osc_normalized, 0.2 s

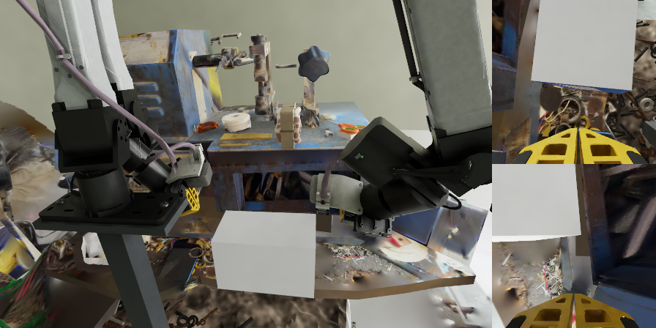R 146 -47 183, 65 40 -65, 73 -9 67, 0. L 145 249 184, 25 -49 -84, -97 -9 -23, 0. Camera -315 24 492, 89 21 -41, 18 -98 -9

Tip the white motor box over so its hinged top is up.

[-0.003, 0.006, -0.041, -0.014, -0.010, 0.038, 1.00, -0.002, -0.003, -0.042, 0.005, -0.017, -0.050, 1.00]
